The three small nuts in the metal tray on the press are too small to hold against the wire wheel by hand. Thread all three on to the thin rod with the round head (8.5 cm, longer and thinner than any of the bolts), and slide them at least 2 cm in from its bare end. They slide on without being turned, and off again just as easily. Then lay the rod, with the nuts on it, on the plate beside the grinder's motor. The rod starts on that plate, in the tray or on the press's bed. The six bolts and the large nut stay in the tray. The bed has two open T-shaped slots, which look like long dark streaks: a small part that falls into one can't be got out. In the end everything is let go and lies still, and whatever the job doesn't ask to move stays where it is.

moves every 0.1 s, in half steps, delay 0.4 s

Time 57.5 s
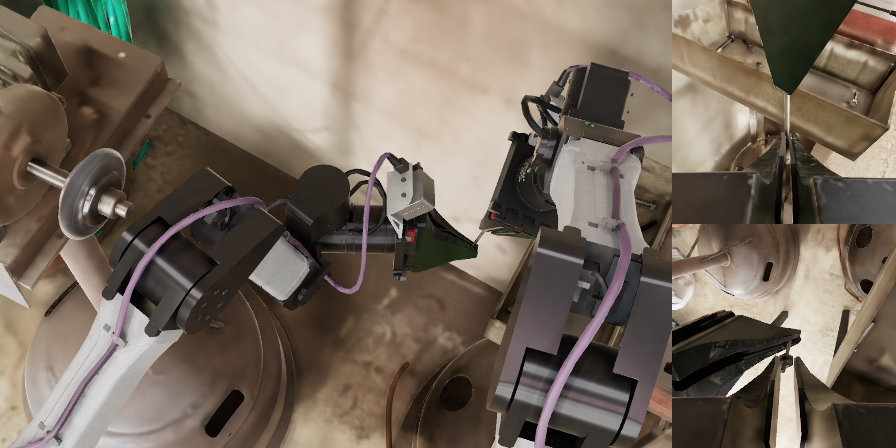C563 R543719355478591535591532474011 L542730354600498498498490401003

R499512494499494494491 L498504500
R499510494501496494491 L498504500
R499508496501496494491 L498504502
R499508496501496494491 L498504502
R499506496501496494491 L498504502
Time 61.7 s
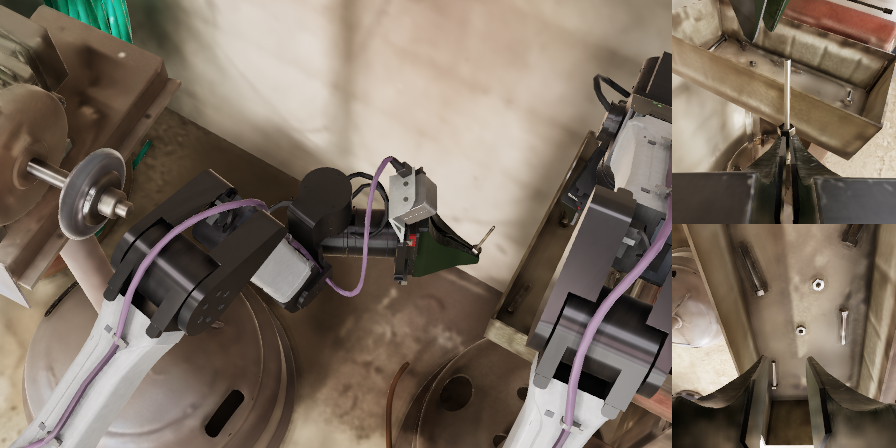C563 R575728359516596525579503439030 L542731353600499496496489401003

R503552485494514503500
R501552484492512503500
R501552486492512503500
R501548484492510503500
R501544484492510503500
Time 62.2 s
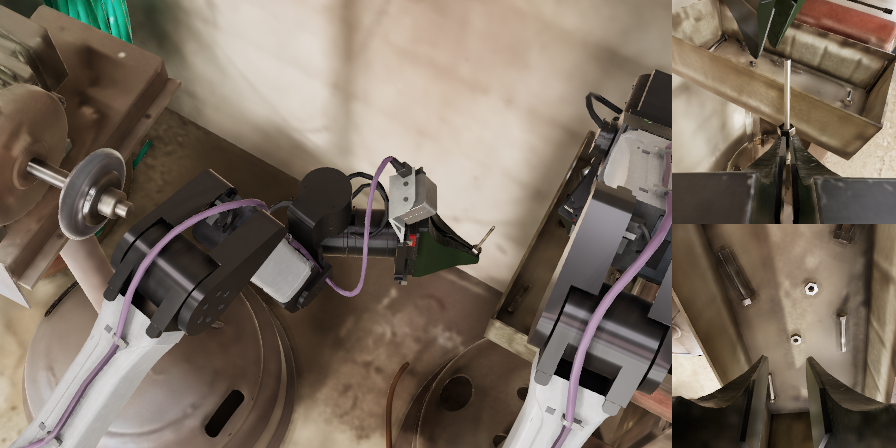C563 R575733358518595524576502435030 L542731353600499496496489401003

R499538484493510505500
R499536486493508505500
R499536484491508506500
R499536484491508506500
R499530484493508505500
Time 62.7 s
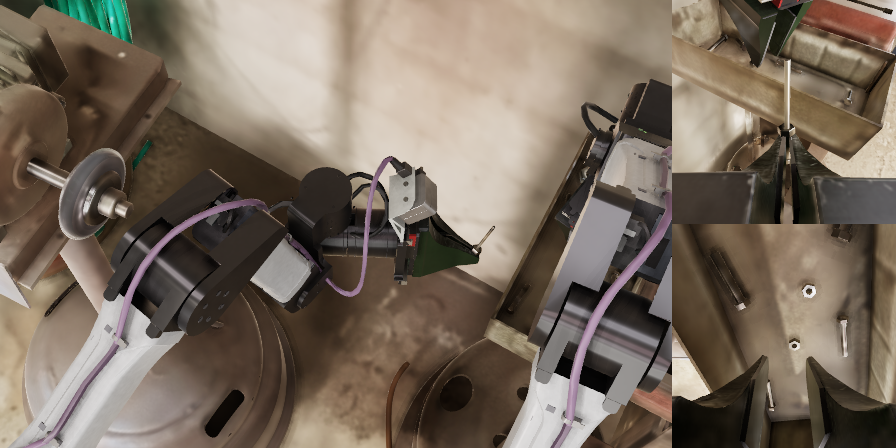C563 R576735358519595524575502434030 L542731353600499496496489401003

R500516490496506503500
R501504496
hold
hold
hold
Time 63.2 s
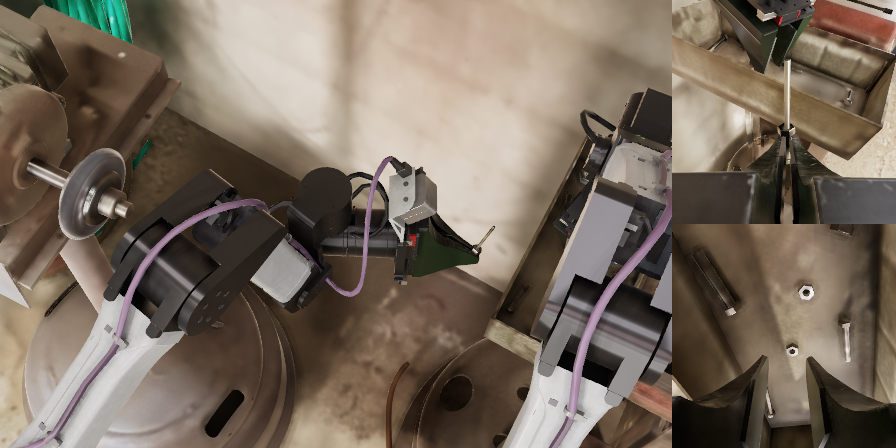C563 R575740356518596520573501431030 L542731353600499496496489401003

R497512496496498501500
R497520494494498501500
R497526494492498503500
R497520496494498503500
R498512500
R500506502498498500500
R500508502
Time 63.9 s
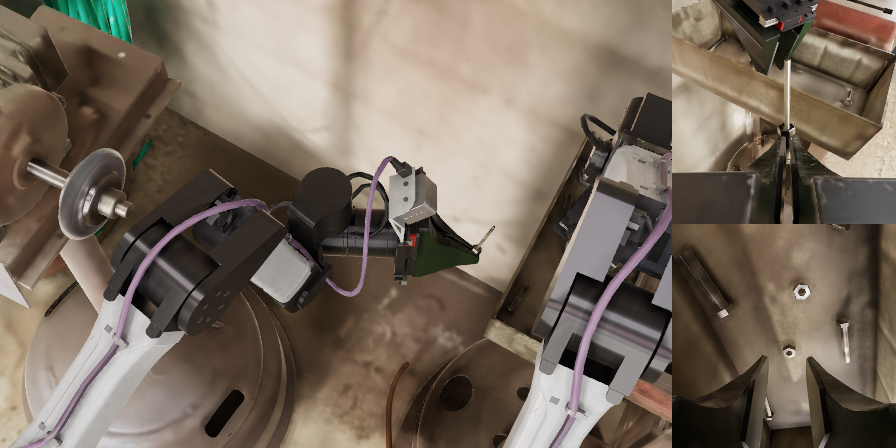C563 R575742355517597518572500431030 L542731353600499496496489401003

R500512500496498501500
R498514498
R500508502
R500506502
R500506502
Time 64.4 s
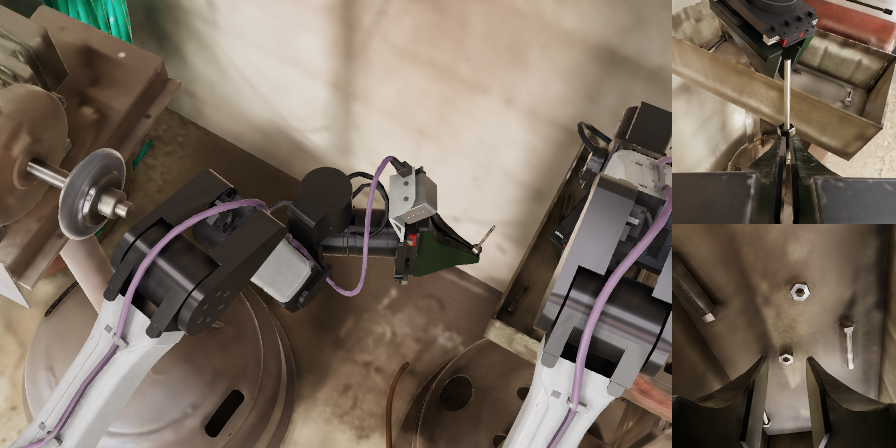C563 R575745354516598515572499431030 L542731353600499496496489401003

R500506502
R500506502
R500506502
R500506502
R500506502
R500506502498498500470
R500506502498498500470
R498506502498498502485
R498506502498498502491
R498506502498498502491
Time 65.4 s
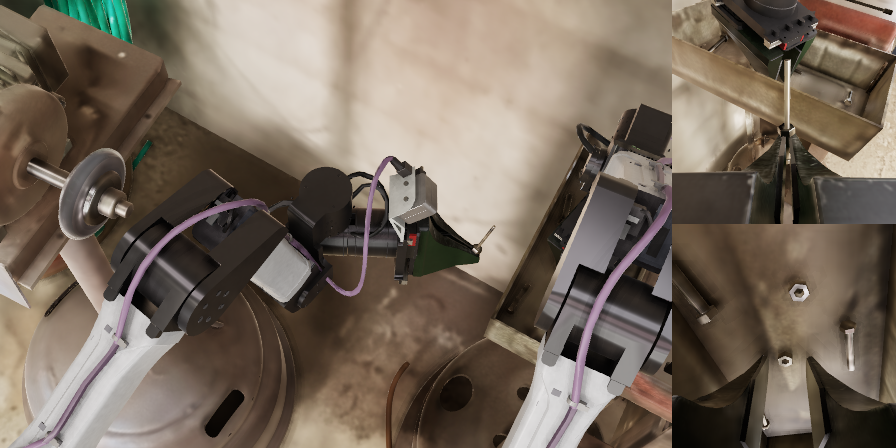C563 R575746354516598515572499431016 L542731353600499496496489401003

R498506502498498502491
R492470501502492502491
R488432500509484502491
R475410498517474503491
R465388500527464503491
R456376506538458505491
R452380513542454505491
R444388516546452506491
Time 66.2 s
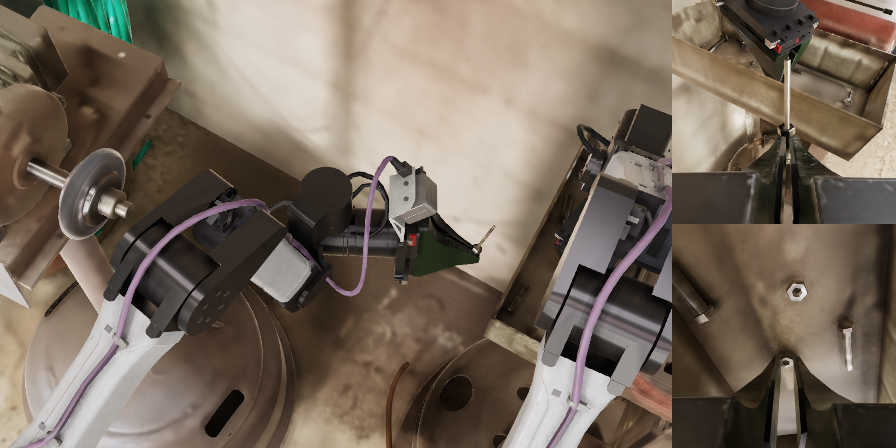C563 R574744352516598515574498432010 L542731353600499496496489401003

R438394519546452506491
R429394521546450506491
R423392522547448504491
R413396522545446504491
R400402522543444502491
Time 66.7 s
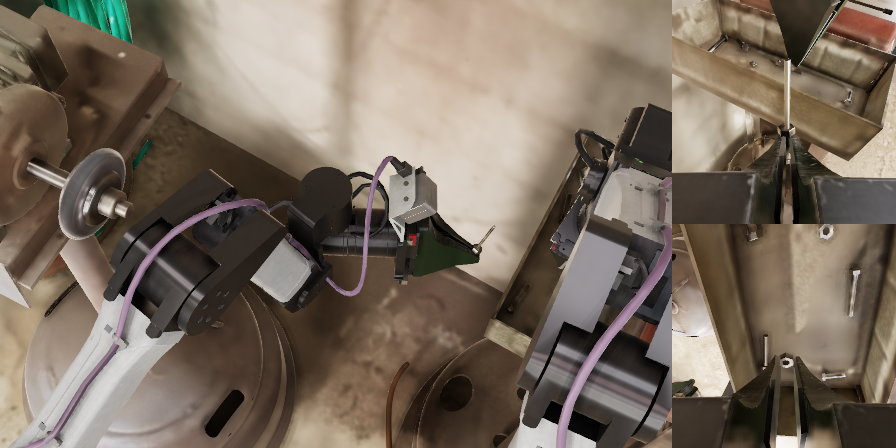C563 R566727348508594533585510449010 L542731353600499496496489401003

R413426526535452502491
R434450526529460503491
R452466527523470502491
R462472523521476502491
R462470525520476500491
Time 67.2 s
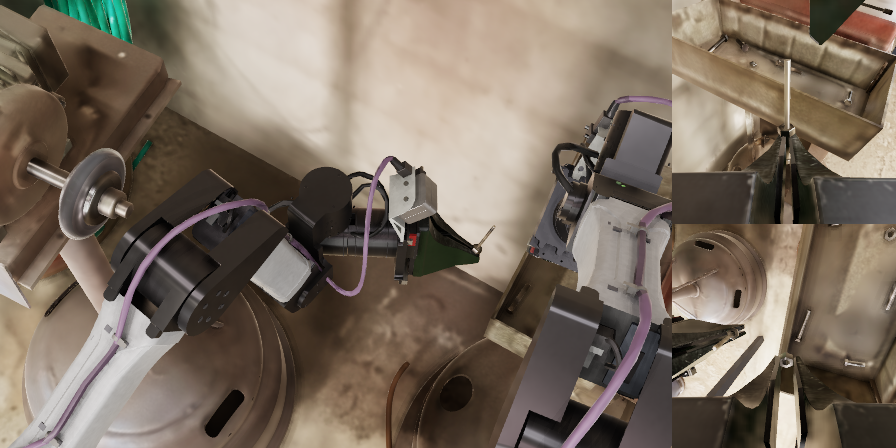C563 R554715348496586550594519473010 L542731353600499496496489401003

R460470526520476500491
R462468525520478500491
R466468525520480500491
R471468521518482501491
R477466520518484501491
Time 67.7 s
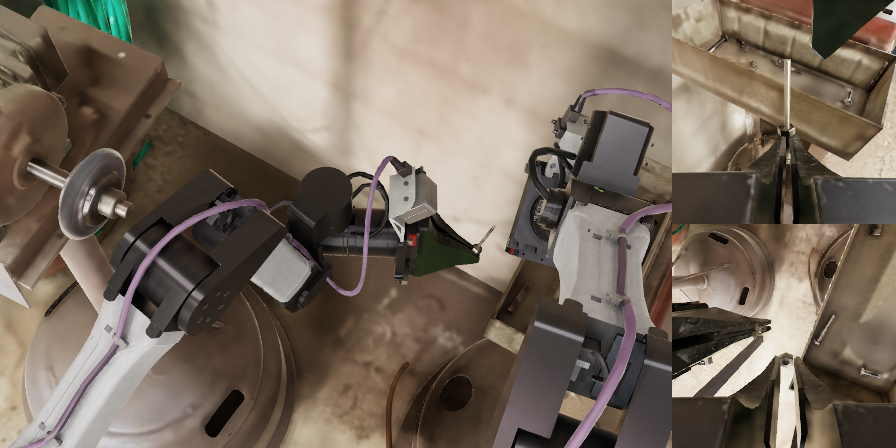C563 R549715349491585552596521482010 L542731353600499496496489401003

R479464520516484501491
R479464518516486501491
R479464518516486501491
R483466517514488501491
R488474514512492500491
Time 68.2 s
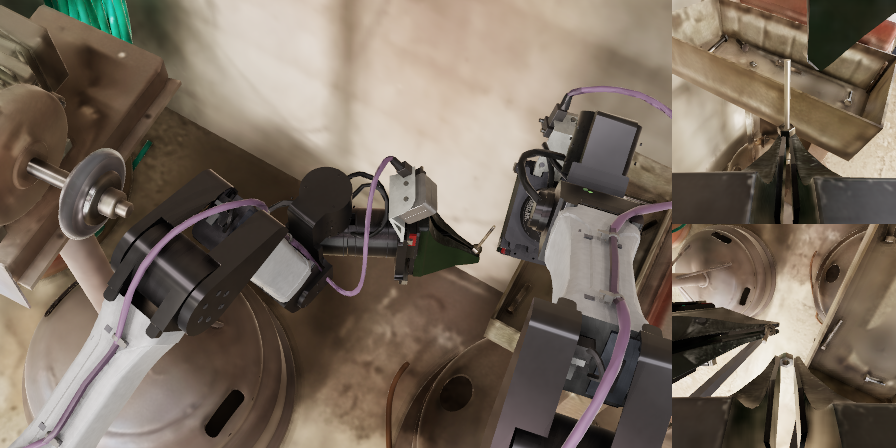C563 R548716350490584553597521485010 L542731353600499496496489401003

R495486507506496501491
R499494504
hold
hold
hold
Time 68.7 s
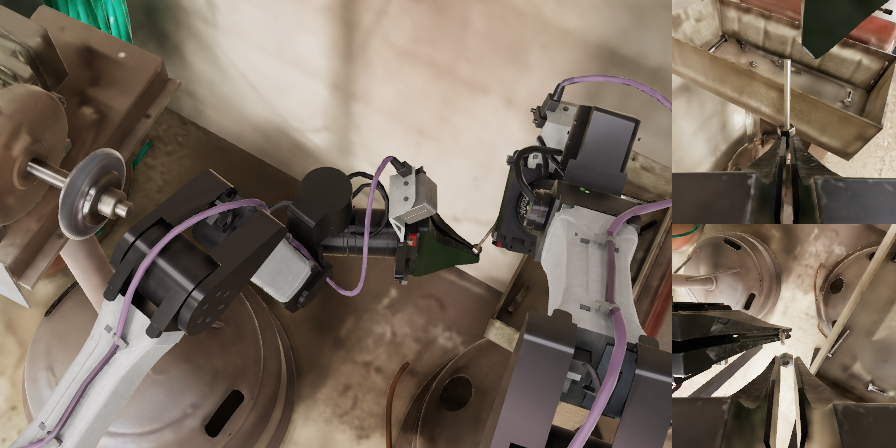C563 R545712352486580558597522492010 L542731353600499496496489401003

R501502506501508504491
R500504512500514510491
R500504510500516510491
R499510508498514509491
R501514506497510507491
R501516504497508505491
R500516502495506505491
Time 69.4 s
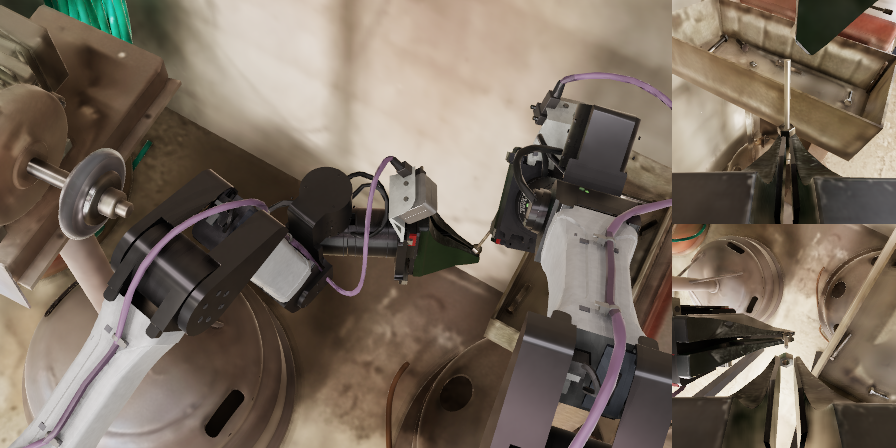C563 R545711353486579559597524491010 L542731353600499496496489401003

R500516500495506505491
R500518498495506505491
R500518498495506505491
R500518498494504503491
R500518498494504503491
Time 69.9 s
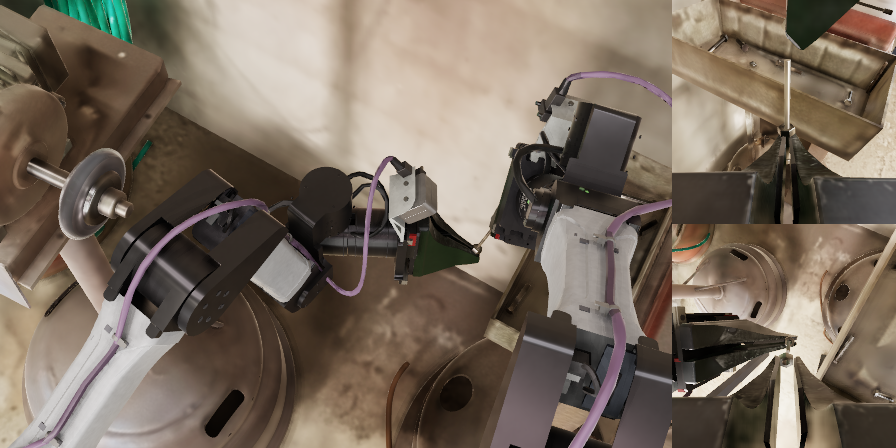C563 R545711353486578561596525489010 L542731353600499496496489401003

R500514498
R502506498
hold
hold
R502506498
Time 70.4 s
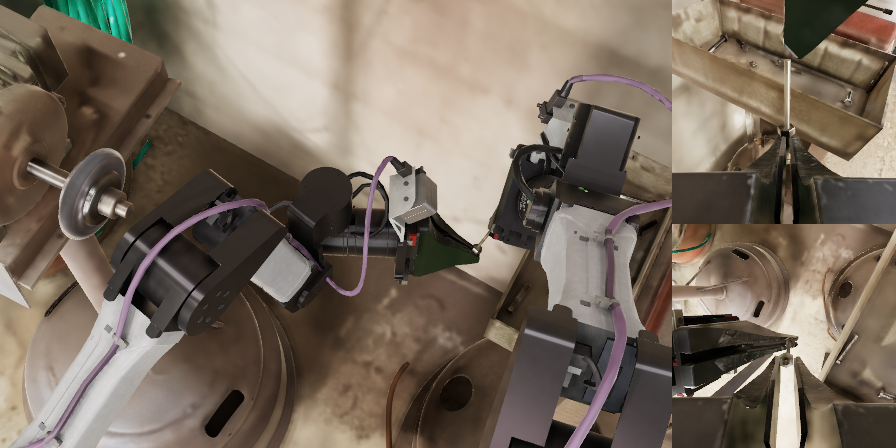C563 R544712353486579559595527486010 L542731353600499496496489401003

R502510498498498498491
R501512496
R501514496496498499491
R501512496
R502510498496500501491
R502506502498502500491
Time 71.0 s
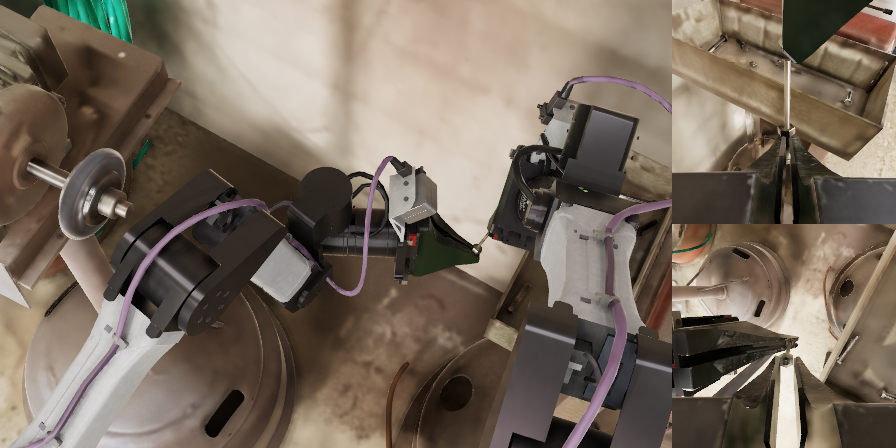C563 R544713353486580559595527486010 L542731353600499496496489401003

R503504506500504502491
R501500508503506504491
R502498510503508504491
R502498510503506504491
R504498509502506502491
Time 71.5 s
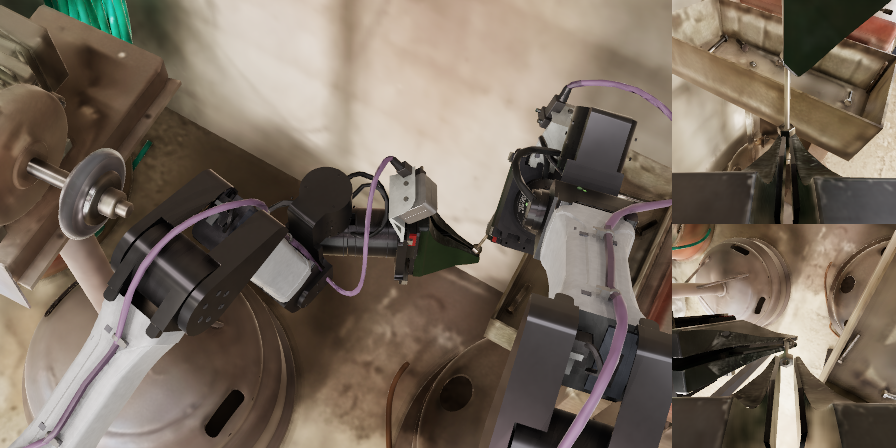C563 R544715353486580558595528485010 L542731353600499496496489401003

R504498509
R504498509
R503502508
R503506506500502500491
R502510502498502500491
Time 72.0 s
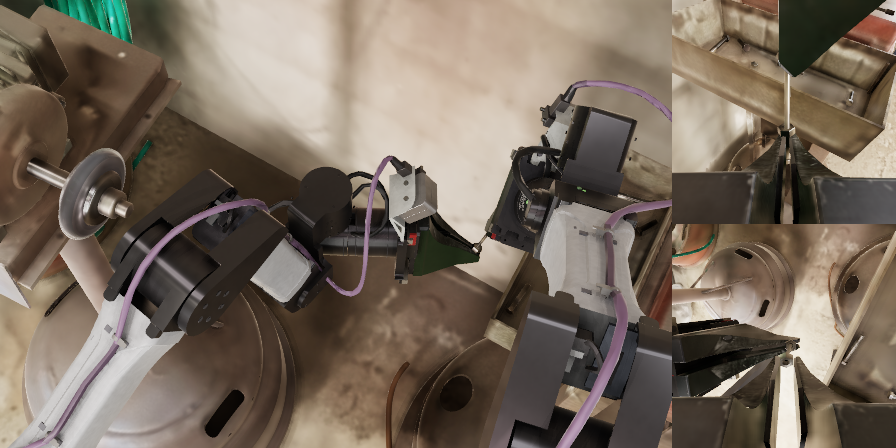C563 R544715354486580559594530482010 L542731353600499497497489401003

R502512500496502501491
R502508500
R502504500
R502504500
R502506500
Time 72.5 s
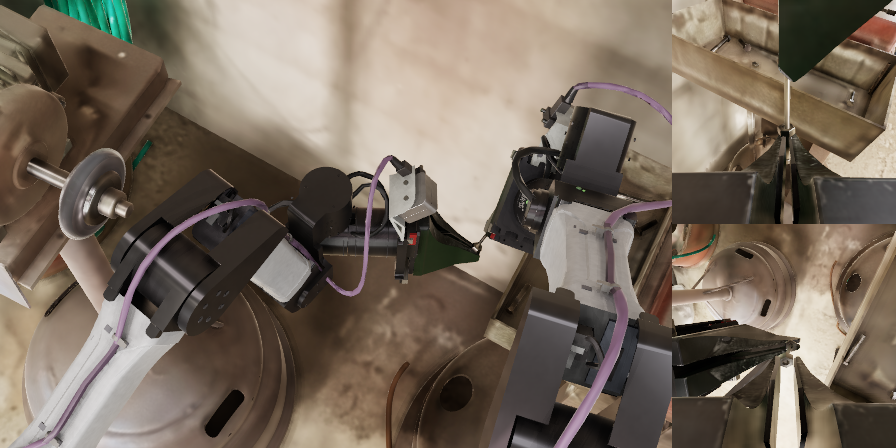C563 R544716354486580558593531481010 L542731353600499497497489401003

R502504500
R502504500
hold
hold
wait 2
L502496500
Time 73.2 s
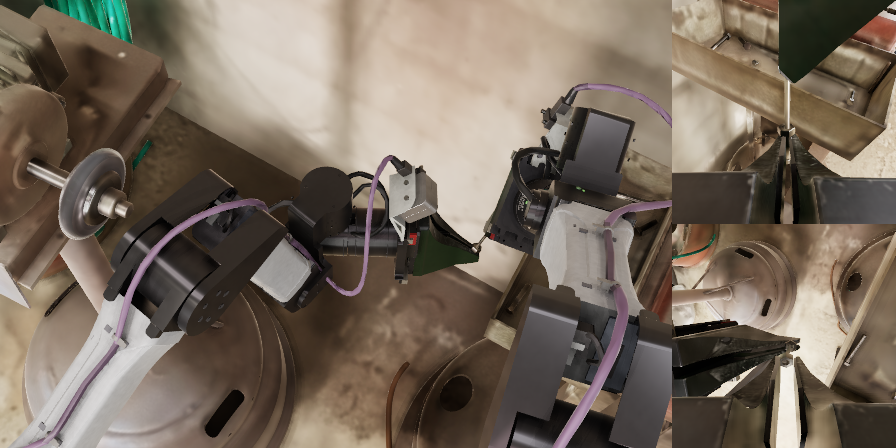C563 R544716354485580558593531480010 L542731353600499497497488401003

L502496500
L500496500
L500496500
L500496500
L502496498
L502496498
L500496500
L500496500
L502496500
L502496500
L502496500
L502496500
L502496500
hold
R500502500485500497491
R502504500470500493491 L502496500
R502506498460496495491
R501506494457492500491
R502510489458490504491 L502504491
R500512488460488505491 L500508490
R497520486466488504491 L500508490
R496524487470488503491 L501508492
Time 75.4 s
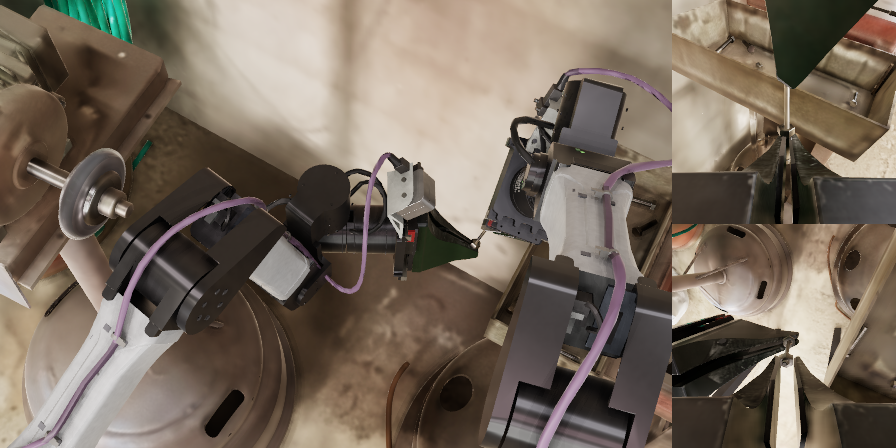C563 R543717355484589542593528476010 L542730355600497498498490400003

R496524489482490501491 L501510492
R496518491492492499491 L499510496
R497512494 L498510498497498505499
R496508499 L496510503497496505499
R496508499 L496510503495496505498
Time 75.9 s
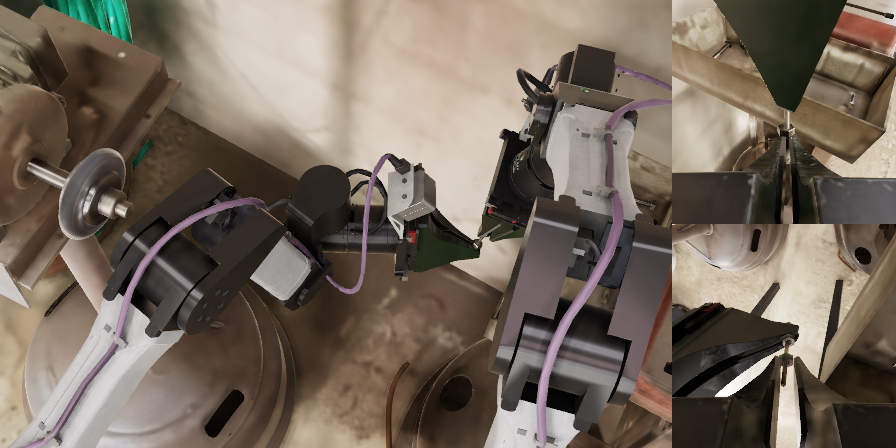C563 R543721354478596519593526474010 L543729353600497496496491400003

R496508499 L496510503495496505498
R496508499 L496510503495496505498
R496506499 L496510503495496505498
R498506500 L496508503496496503498
L497504507
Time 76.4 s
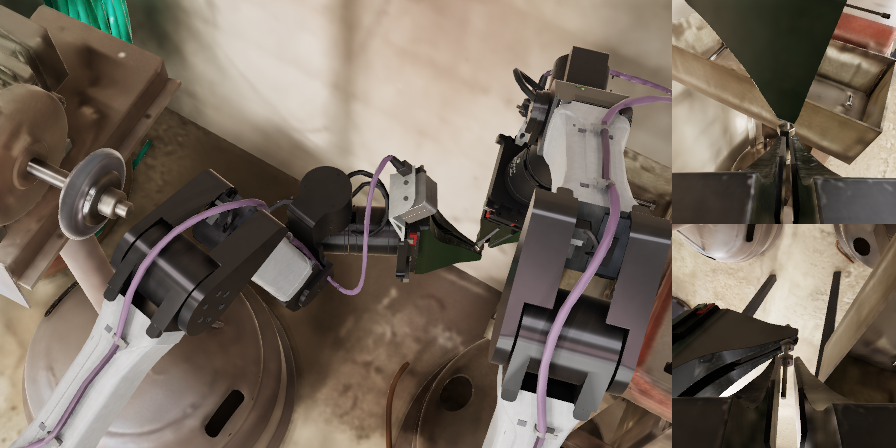C563 R542722354479596517594525475010 L543729353600497496495491401003

L499500506
L499498506
L499498504
L499496504
L501496504
